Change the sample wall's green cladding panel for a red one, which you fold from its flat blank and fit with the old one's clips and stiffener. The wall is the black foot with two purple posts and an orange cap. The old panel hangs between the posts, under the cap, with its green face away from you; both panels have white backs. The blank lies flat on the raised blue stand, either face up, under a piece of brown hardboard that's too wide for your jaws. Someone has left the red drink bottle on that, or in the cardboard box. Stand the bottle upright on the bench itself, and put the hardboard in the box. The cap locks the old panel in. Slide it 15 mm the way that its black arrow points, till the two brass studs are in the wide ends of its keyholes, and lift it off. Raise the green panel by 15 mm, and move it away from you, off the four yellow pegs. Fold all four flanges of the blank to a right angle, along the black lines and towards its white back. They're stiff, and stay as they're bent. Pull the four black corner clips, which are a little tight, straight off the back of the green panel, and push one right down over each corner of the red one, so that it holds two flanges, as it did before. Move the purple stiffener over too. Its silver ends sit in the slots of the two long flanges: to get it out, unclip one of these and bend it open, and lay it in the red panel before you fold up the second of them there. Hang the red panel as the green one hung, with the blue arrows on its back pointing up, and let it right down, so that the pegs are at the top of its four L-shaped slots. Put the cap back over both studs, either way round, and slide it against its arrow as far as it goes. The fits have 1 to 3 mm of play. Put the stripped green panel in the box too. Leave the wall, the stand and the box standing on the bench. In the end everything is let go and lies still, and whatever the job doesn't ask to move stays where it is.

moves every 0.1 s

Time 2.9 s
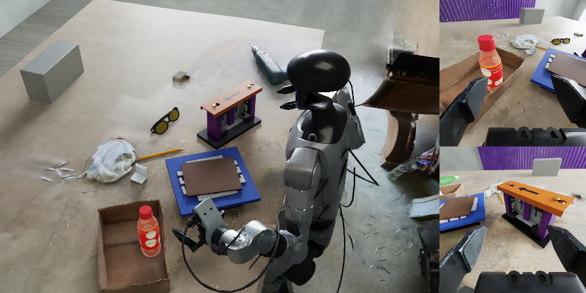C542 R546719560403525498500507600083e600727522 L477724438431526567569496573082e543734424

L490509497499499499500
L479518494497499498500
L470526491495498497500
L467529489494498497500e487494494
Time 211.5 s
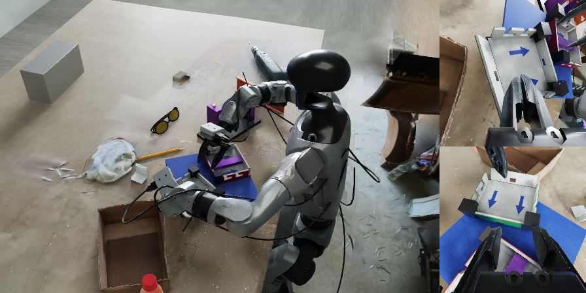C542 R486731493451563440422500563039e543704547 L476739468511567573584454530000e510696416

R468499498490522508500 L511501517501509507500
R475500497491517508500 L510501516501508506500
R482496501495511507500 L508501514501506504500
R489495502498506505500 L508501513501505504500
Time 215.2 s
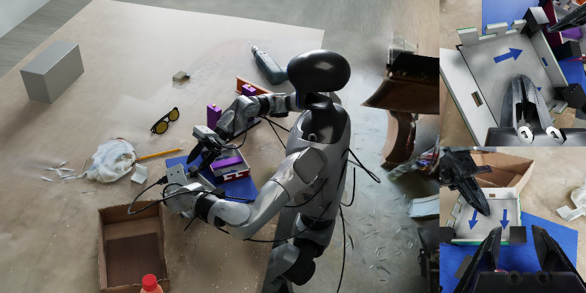C542 R478731492436554445436501576039e543711543 L480745475514568572591462517000e510700417

L501510495496498499500
L500510496497498499500
L500510495496498499500
R499505500500500501500 L501510495496498499500
R497510500500500503500 L501510495496498499500
R497514500500500502495 L500510496496498499500
R500516500501500500495 L500510495496498499500
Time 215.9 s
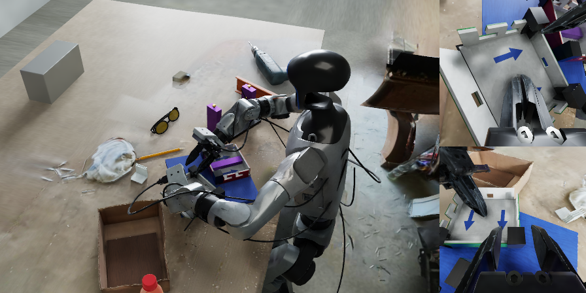C542 R477733492434552446436499577037e544713542 L480745475514568572591462518000e510700417

R501511500 L500510495496498499500
R502508500 L501510496497499499500
R502505500 L501510496497498499500
R502505500 L501510496496498499500
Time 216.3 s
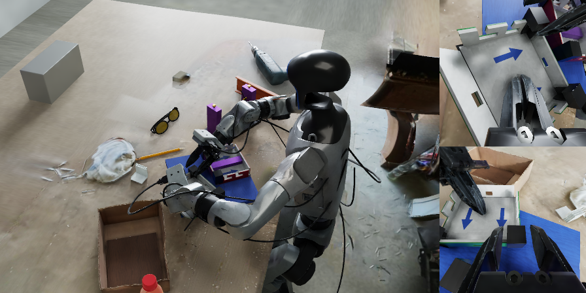C542 R477734492434552446436498577035e544713542 L480745475514568572591462518000e510700417

R502505500500500499465 L501510495496498499500
R501505501500500499465 L501510495496498499500
R501504501500500499477 L501510496497499499500
R501504501500500499477 L501510495497498499500
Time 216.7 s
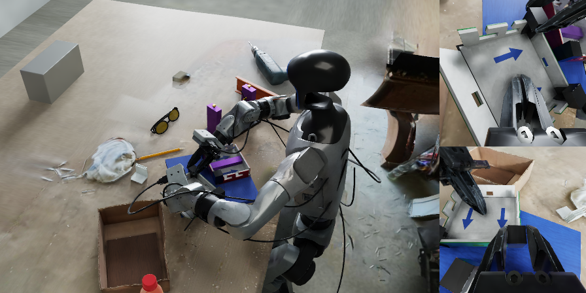C542 R477735492434552445435498576024e544713542 L480745475514568572591463518000e510700417

R502504500500500499477 L501510495496498498500
R501504501 L501510496496498498500
R501504501 L501510495496498498500
R502500501 L501510496497499499500
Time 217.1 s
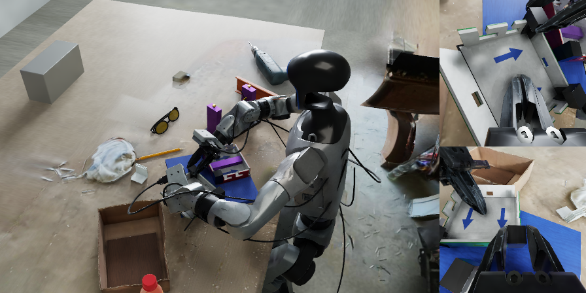C542 R477735492434552445435498576024e544713542 L480745475514568572591463518000e510700417

R501495501 L501510496497499499500
R502488500 L501510496496499499500
R501484501 L501510495496498498500
R501482500 L501510495496498498500
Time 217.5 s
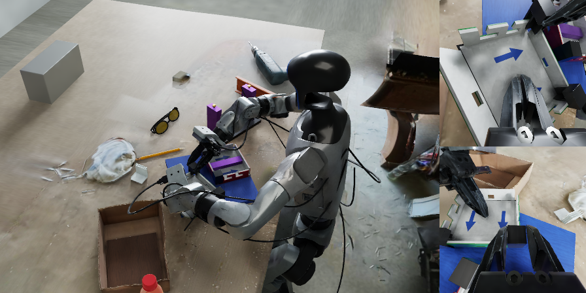C542 R477731492434552446436498576024e543711542 L480745475514568572591463517000e510700417

R501483500 L501510495497498499500
R502490500 L501510496497499499500
R501497501 L501510496497499499500
L501510495496498498500
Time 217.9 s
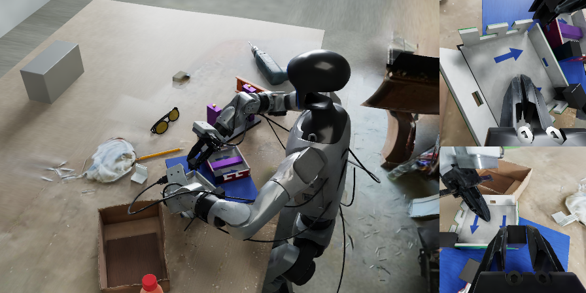C542 R477727492434552446435498576024e542710543 L480745475514568572591463517000e510700417

L501510495496498498500
L501510495496498498500
L501510496496498499500
L501510495496498499500
L501510496496499499500
L501510495496498499500
R512496509498504498490 L501510495496498499500
R523492518497508496490 L501510495496498499500
R538489527494511497490 L501510495497498499500
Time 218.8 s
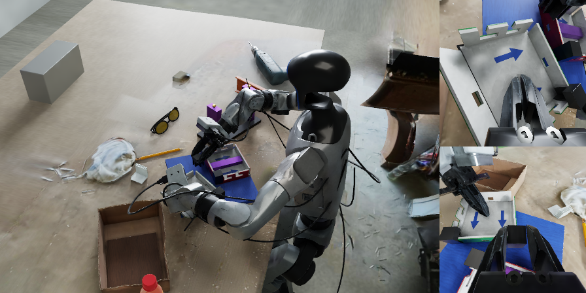C542 R482726497432553449441502581024e547711546 L480745475514568572591463517000e510700417

R545487530493511499490 L501510495497498499500
R547488533494510503490 L501510495496498499500
R546492535495509505490 L501510495496498498500
R535497533499509505490e558503508 L501510495496498498500
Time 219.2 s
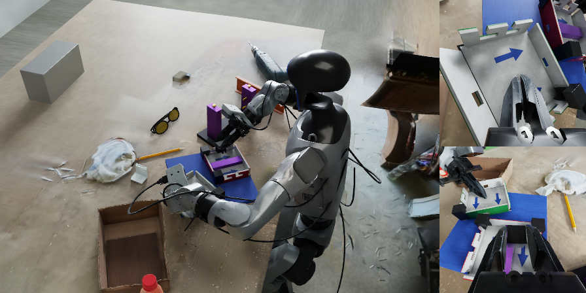C542 R498725511425551457454507588024e566713552 L480745475514568572591463517000e510700417

R525497528501507505490e545500502 L501510495496498498500
R515501524504506503490 L501510496496499498500
R513506526506507500490 L501510496496499499500
R510506521505506499490 L501510496497499499500
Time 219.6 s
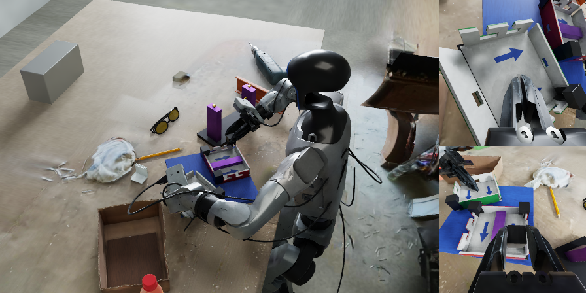C542 R504726520421550465461503592024e578712553 L480745475514568572591462517000e510700417

R509507518504506498490 L501510495496498499500
R506505510503504499490 L501510495496498499500
R503504505 L501510495496498499500
R502504502 L501510495496498499500
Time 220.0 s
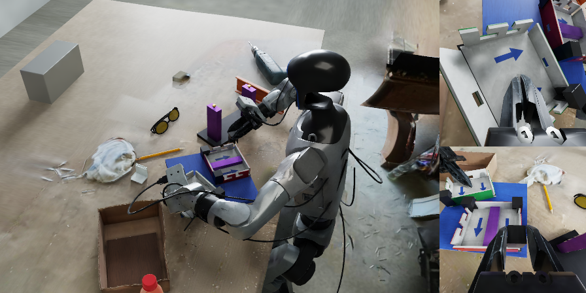C542 R506726523420551469464500593024e581711553 L480745475514568572591462517000e510700417

R502505502 L501510495496498499500
R502505502 L501510495496498499500
R503505502 L501510495497498499500
R503505501 L501510495497498499500
R503505501 L501510495497498498500
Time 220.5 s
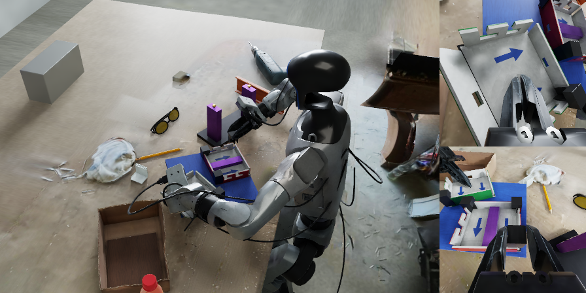C542 R506726523420551469464500593024e581711553 L480745475514568572591463517000e510700417

R502505501 L501510495496498498500
R502505501 L501510495496498498500
R502505501 L502510495496498498500
R502505501 L501510496496499499500
R502505501 L501510496497499499500
R502505501 L501510495496498499500
R502505501 L501510495496498498500
R502504501 L502510495496498498500
R502504501 L501510495497498499500
R502504501 L501510496497499499500
R502504501 L501510495496498499500
R502504501 L501510495496498498500
R502504501 L502510495496498498500
R502504501 L501510495496498498500
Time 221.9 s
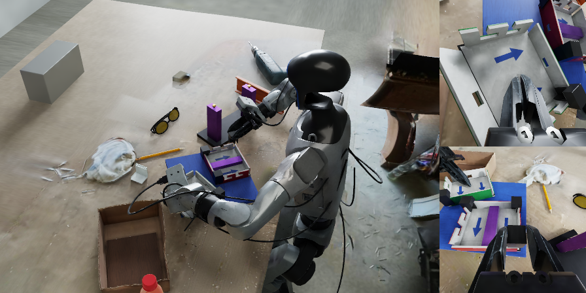C542 R506726523420551469464500593024e582711553 L480745475514568572591463517000e510700417

R502504501 L501510496496499498500
R501503501 L501510495496498498500
L501510495497499499500
L502510496497499499500
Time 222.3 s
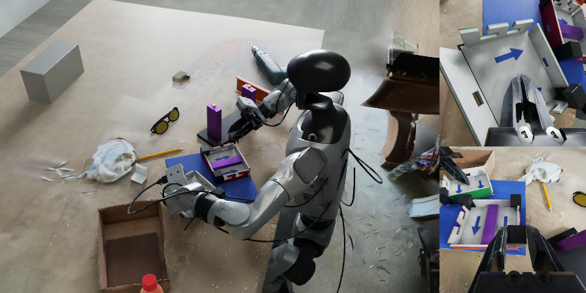C542 R506727523420552470465500594024e582711553 L480745475514568572591462518000e510700417

L501510495496498499500
L502510495496498498500
R502504502501500499490 L502510495496498498500
R502507504502501498490 L501510495497498499500
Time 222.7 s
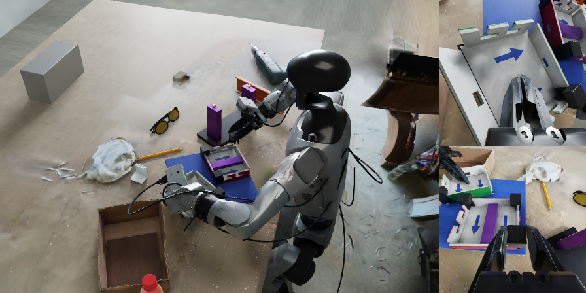C542 R506728524420553470465500594024e582711553 L480745475514568572591462518000e510700417

R501509504 L501510495497498499500
R500510502 L501510495496498499500
R500507500 L501510495496498498500
R500503499 L501510495496498498500
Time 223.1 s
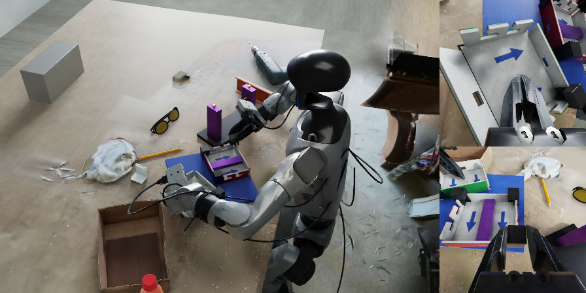C542 R506730524420554472466499594024e583712552 L480745475514568572591463517000e510700417

R500501498 L501510495496498499500
R499501496 L502510496496499499500
R498501494 L501510496496499499500
R498501493 L501510495496499499500
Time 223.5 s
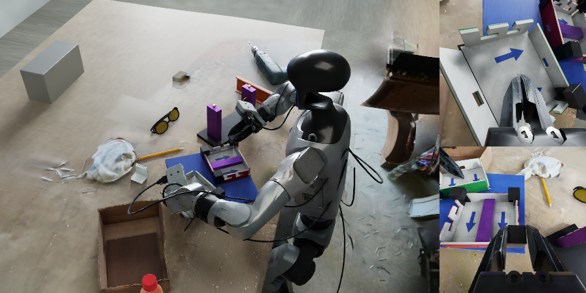C542 R506731524420554472466498594024e582712552 L480745475514568572591463517000e510700417

R499500494 L501510495496498499500
R500500495e499497502 L502510496496499499500
R500502496e501497501 L501510495496498499500
R500505495 L501510495496498499500
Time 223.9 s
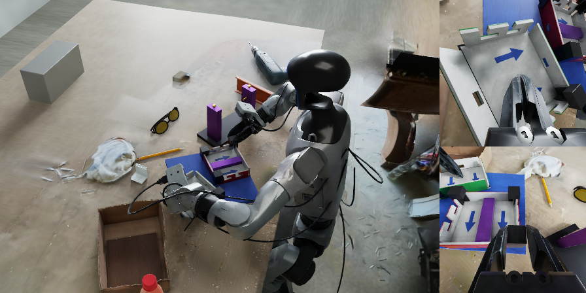C542 R506732523421554473466498594024e582712552 L480745475514568572591463518000e510700417

R499508496 L501510496497499499500
R500510497 L501510495497498498500
R502513499500499498490 L501510495496498498500
R504514500500499497490 L502510495496498498500
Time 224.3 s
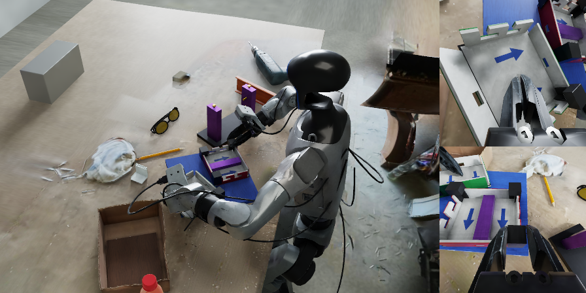C542 R505734523420554472466499594024e583713551 L480745475514568572591463518000e510700417

R505514500501499496490 L502510495496499498500
R506515501501500495490 L502510496497499498500
R506514501501500494490 L502510495497499498500
R506513501501500494490 L502510496497499499500
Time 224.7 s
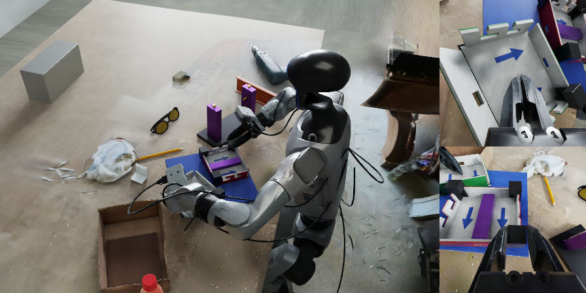C542 R505735523420553471465498594024e583713551 L480745475514568572591463518000e510700417

R506512500501500494490 L502510495496498498500
R506512500501500494490 L502510495496498498500
R507512500500500494490 L502510495496498498500
R507512500500500495490 L501510496496499499500
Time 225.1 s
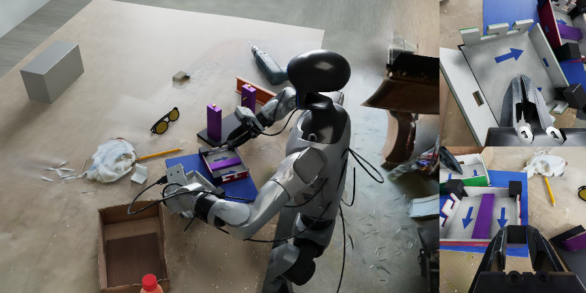C542 R505735523420553471465498594024e583713551 L480745475514568572591463517000e510700417

R507512500500500495490 L501510496496499499500
R507512500500500495490 L501510495496498499500
R507512500500500494490 L501510495497498499500
R507512500500500494490 L501510496497499499500
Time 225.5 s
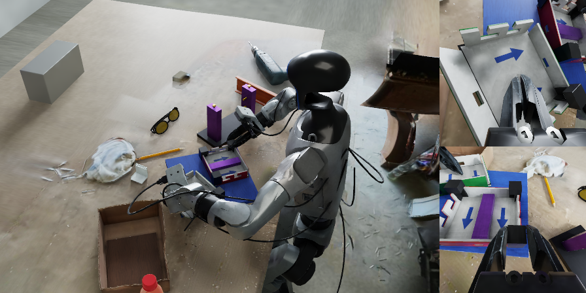C542 R505735523420553471465498594024e583713551 L480745475514568572591463518000e510700417

R504507500500500496490 L502510495496499498500
R501503500499500498490 L502510495496498498500
R501503500 L502510495496498498500
R502504500 L502510496497499499500
R502505500500501497514 L502498497498498498500
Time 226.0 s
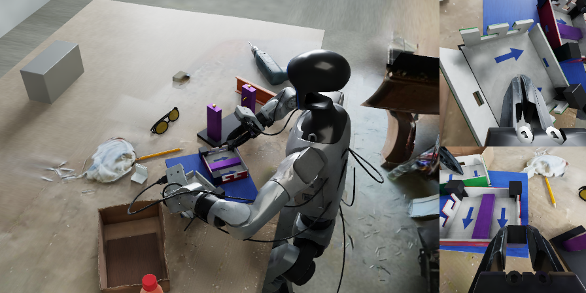C542 R505735523420553471464498593024e582713551 L480745475514568572591463518000e510699417

R502505500500501497513 L502487499499498498500
R501492498500498496511 L504476501499503499500
R497474492498495498500 L504466505501509501500
R488470482496485495488 L505464505498520504515
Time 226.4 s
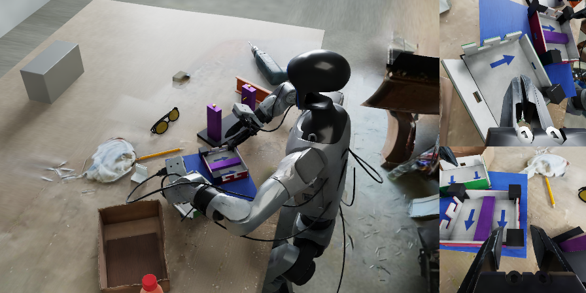C542 R503731522423555468461499592033e577711553 L481736475518569571592463513002e509696418

R482476471494477492488 L507470500494528507515
R476489468494474489486 L509475496494533508527
R474500467493475487492 L510478493497534508517
R472505472495479489486 L510482493499532507517
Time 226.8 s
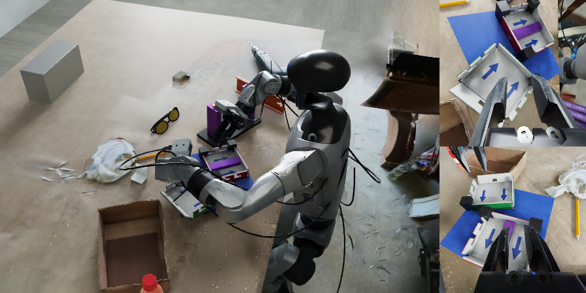C542 R494724510442557442435510576015e558706554 L484726475536573558593471478031e505690422

R472508477497483491489 L510484493501530507509
R472510478498485493488 L512489493502528507507
R471510477498486494495 L517495492503526504500
R471513471499485495500 L522507492503526505500
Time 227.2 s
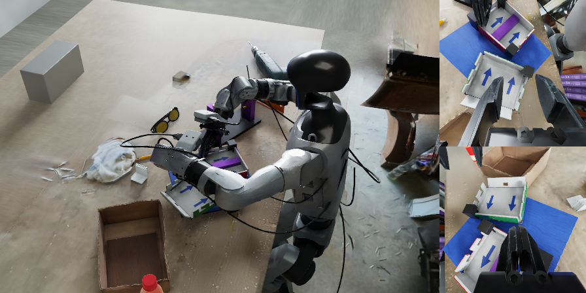C542 R485727502458559431424519562000e545703549 L486720473544576547585481450040e504682424

R471515465499484495500 L524511493503527509500
R478517468501486495500 L526519497502524512500
R484516473502489496500 L523523500500520514500
R492513477502491497500 L518523503499513512500
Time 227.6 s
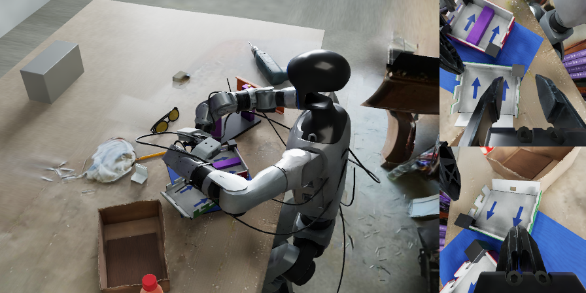C542 R477734488477561424415526547000e532702536 L495727471546581535569493428040e507682421

R495509477502491499500 L514520504498509510500
R498505482502493500500 L509515504499505507500
R499503484502494500500 L506513503498502505500
R499504490501496500500 L503509503499501503500e500495502
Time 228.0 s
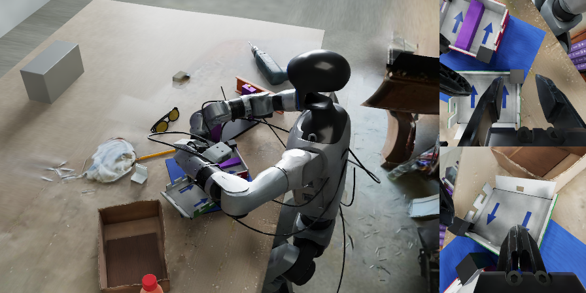C542 R477738482484562424413527541000e529702529 L498731472541586532565497424040e507682420

R499507492501496501500 L503507502e499495502
R499510497 L503506500
R499511498 L504505501499501500500
R500512500503499501500 L502502502
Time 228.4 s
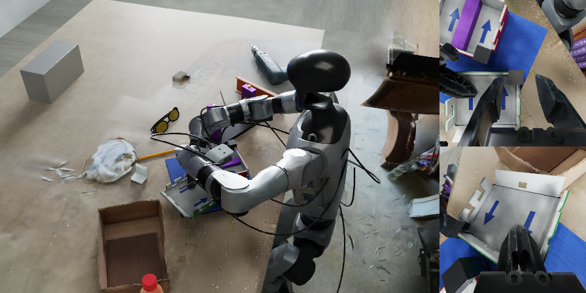C542 R478741481486562423411527538000e528703526 L498733472540586531564498423040e507681420

R499513504505500500500 L501502501
R500513505506501499500
R500511504505502498500
R500510504505502498500
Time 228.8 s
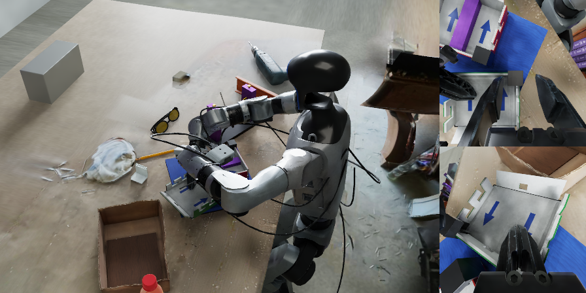C542 R477741481486561422410525536000e528703526 L499733472540587530564497423040e507681420

R501510504505502498500
R501510504505502498500
R501510504505502498500
R500510505505502498500
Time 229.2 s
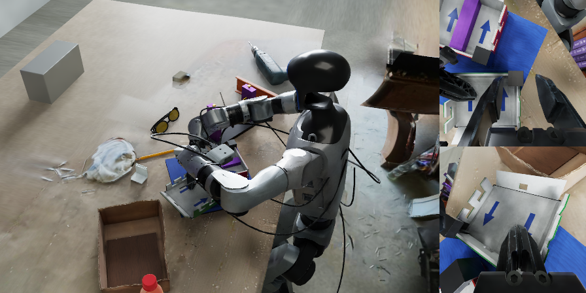C542 R477741481486561422410525536000e528703526 L499733473540587530564498423040e507681420

R500510505505502498500
R501510504505502498500 L498506502501499501500
R501510504505502498500 L497512504502499502500
R501510504505502498500 L499515503502499501494
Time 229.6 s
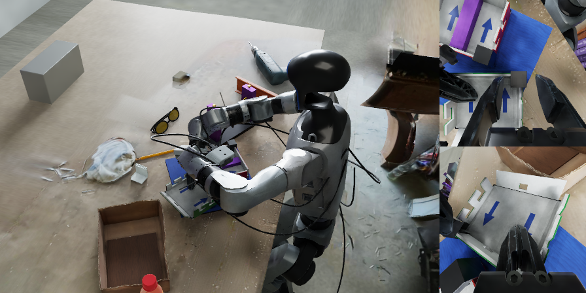C542 R477741481486562422410525536000e528703525 L498736474538587532564499423039e507682420

R500510505505502498500 L500515501501500501494
R500510505505502498500 L499509500
R501510504504502498500 L499505500
R501510504504502498500
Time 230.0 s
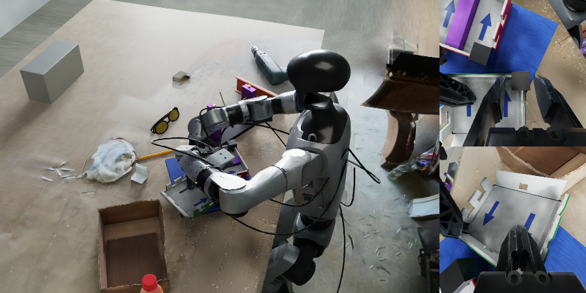C542 R477741481486562422410525536000e528703525 L498738474537587532564501423034e506683421

R501510504504502498500
R501510505505503498500 L501501499500500499466
R501510504505502498500 L501501499500500499466
R501510504504503498500 L499501500500499500477
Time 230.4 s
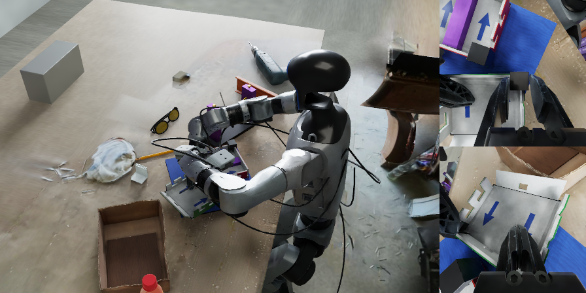C542 R477741481486562423410525536000e528703526 L498739474538587531564500423023e506683421

R501510505504502498500 L499501500500499500478
R501510504504502498500 L499501500500499500478
R501510505504503497500
R501510504504502498500
R501510504504502498500 L499496500
R501510505504502498500 L499491500
R501510504504502498500 L499485500
R501510504504502497500 L499480501
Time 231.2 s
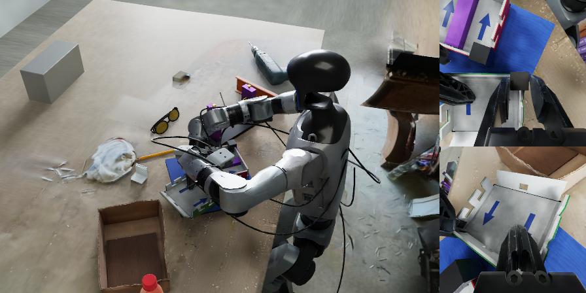C542 R477741480486562423410524536000e528703526 L498736473538587530564499423023e507682421

R501510505504502497500 L499478502
R502510505504503497500 L500479502
R502510505504502497500 L501486501
R501510506504503497500 L502492501
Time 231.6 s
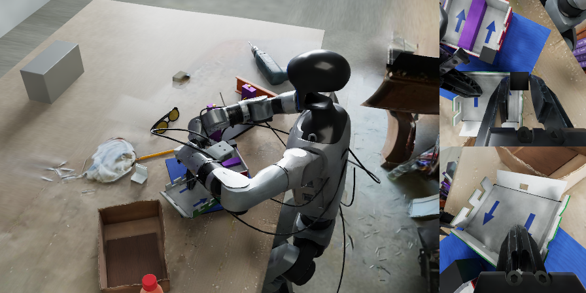C542 R477741480486562423410524536000e528703525 L497731473537588531565500424023e507680420

R502510505504503497500 L501496501
R502510505504502497500 L501496501
R502510505504502497500 L501497501
R502510505504502497500 L501497501
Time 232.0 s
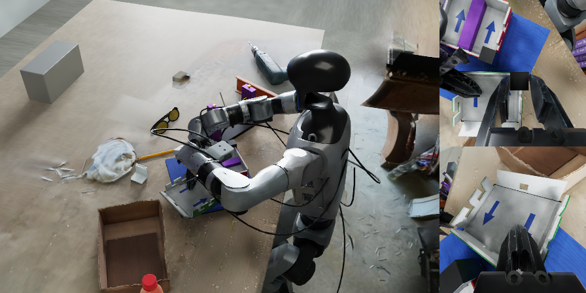C542 R477741480486562423410524536000e528703525 L497731473537588531565500424023e507680420

R502510505504502497500 L501497501
R502510505504502497500 L501497501
R502510505504503497500 L501497501
R502510505504502497500 L501497501
R501510505504503497500 L501497502
R502510505504502497500 L501497502
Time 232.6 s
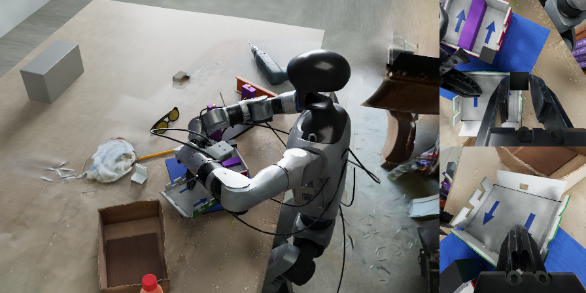C542 R477741480485562423410524536000e528703526 L497731473537588531565500424023e508680420

R502510505504502497500 L501497501
R502510505504502497500 L501497501
R502510505504502497500 L501497501
R502510505504502497500 L501498501
R502510505504502497500 L501498501
R502510505504502497500 L501498501
R502510505504502497500 L501497501
R502510505504502497500 L501497501
R502510505504502497500 L500498501
R502510505504502497500 L500498501
R502510505504502497500 L500498501
R502510505504502497500 L501498501
R502510505504502497500 L501498501
R502510505504502497500 L515496507500500501490
R502510505504502497500 L530495513499500502490
R502510505504502497500 L543493523496504499490
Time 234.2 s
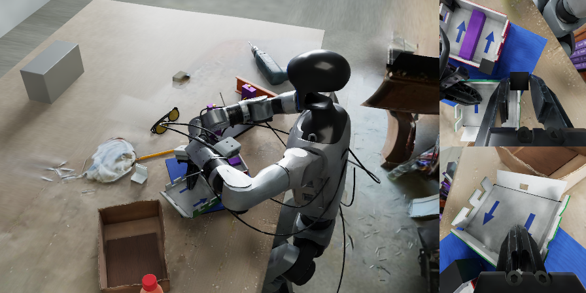C542 R477741480486562423410524536000e528703526 L504729477536588531564501423023e507678421

R502510505504502497500 L548493529494508495490
R502510505504502497500 L536496534495513494490
R502510505504502497500 L524500535497516494490
R502510505504502497500 L511503531500515498490
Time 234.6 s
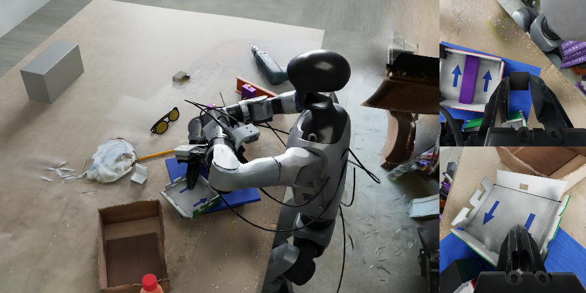C542 R477741480486562422410524536000e528703526 L517729489546587518548493413023e501677434

R502510505504502497500 L506504527502513501490e489511530
R502510505504502497500 L502505520503510504490e493510521
R502510505504502497500 L501505519504509506490
R502510505504502497500 L498503511503505505490
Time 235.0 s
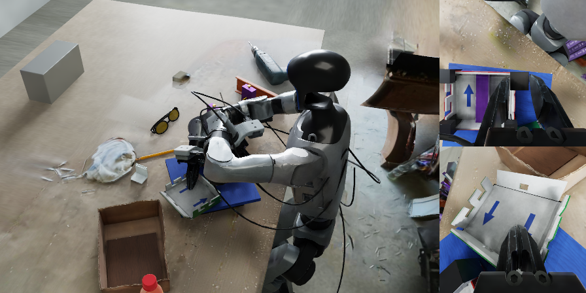C542 R477741480486561422410524536000e528703526 L519730496546588514536496407023e498680442

R502510505504502497500 L498502506502502503490
R502510505504502497500 L497500502
R502510505504502497500 L498500501
R502510505504502497500 L498500501
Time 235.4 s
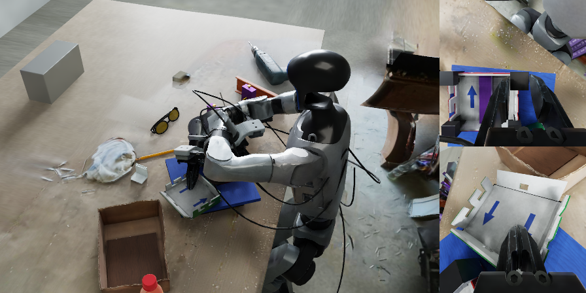C542 R477741480486561422410524536000e528703525 L519731497545588514535497406023e498680443

R502510505504503497500 L498500501
R502510505504503497500 L498500501
R501510505504503497500 L498500501
R501510505504502496500 L498500501
R502510505504502496500
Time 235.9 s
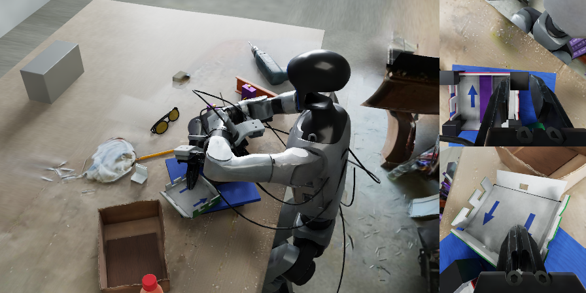C542 R477741480486562422410524536000e528703525 L519731497545588515535498406023e498680443

R502510505504502497500
R502510505504502498500
R502510505504502498500
R501510505504503497500
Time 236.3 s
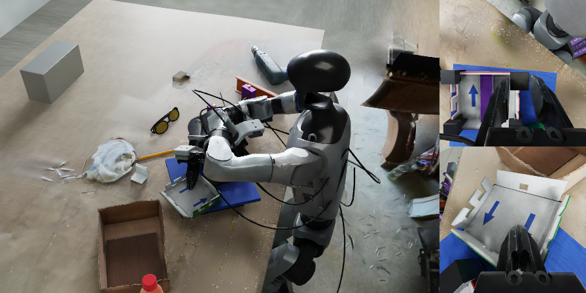C542 R477741480486562422410524536000e528703525 L519731497545588515535498406023e498680443

R501510505504503497500
R501510506504503497500
R502510505504502497500 L501503501
R502510505504502497500 L502507503501501501490
R502510505504502497500 L501509503
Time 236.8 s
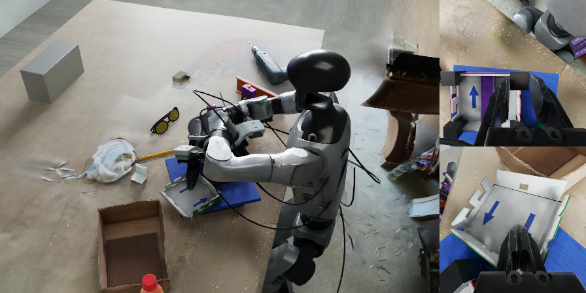C542 R477741480486562422410524536000e528703525 L519732498544588516535499406023e498681444

R502510505504502497500 L500510501
R502510505504502497500 L500507499
R502510505504502497500 L500504499
R502510505504502497500 L499502500
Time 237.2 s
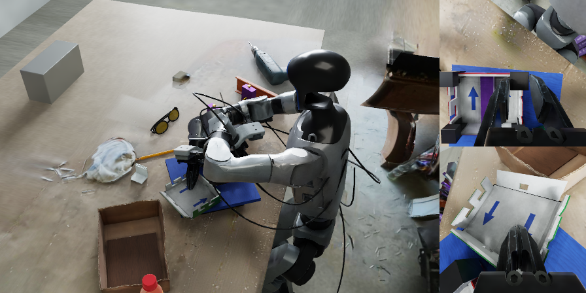C542 R477741480486562422410524536000e528703525 L519734498544589516535500406023e497682444

R502510505504502497500 L497502500
R502510505504502497500 L496502501
R502510505504502497500 L495502501
R502510505504502497500 L496501501
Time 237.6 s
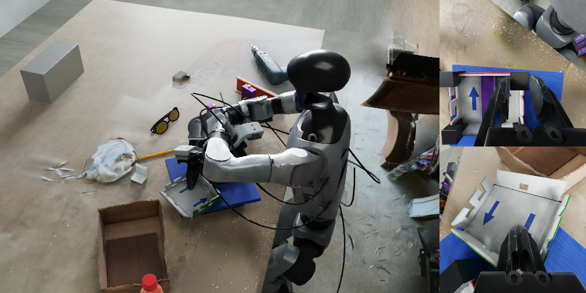C542 R477741480486561422410524536000e528703525 L518734498545588515534499406023e497682445

R502510505504502497500 L497501500
R502510505504502497500 L497506500
R502510505504502497500 L497509500
R502510505504502497500 L497513500
